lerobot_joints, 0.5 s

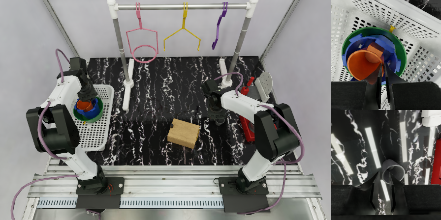R joints 21 100 64 -41 20 24, 310 -225 45, 32 -23 -92, -12 -97 20, 18. L joints 9 102 81 -44 -11 -14, 382 396 110, 38 25 -89, 44 -89 -6, 4. Camera -119 10 850, 51 2 -86, 0 -100 -2
{"right_j1.pos": 21.5, "right_j2.pos": 99.7, "right_j3.pos": 63.5, "right_j4.pos": -41.4, "right_j5.pos": 19.5, "right_j6.pos": 24.2, "right_grip.pos": 21, "left_j1.pos": 9.2, "left_j2.pos": 101.7, "left_j3.pos": 80.5, "left_j4.pos": -44.2, "left_j5.pos": -10.7, "left_j6.pos": -14.0, "left_grip.pos": 5}

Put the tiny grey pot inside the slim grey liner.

{"right_j1.pos": 21.5, "right_j2.pos": 99.7, "right_j3.pos": 63.5, "right_j4.pos": -41.4, "right_j5.pos": 19.3, "right_j6.pos": 24.2, "right_grip.pos": 21, "left_j1.pos": 9.2, "left_j2.pos": 102.2, "left_j3.pos": 77.1, "left_j4.pos": -39.2, "left_j5.pos": -9.5, "left_j6.pos": -13.0, "left_grip.pos": 0}
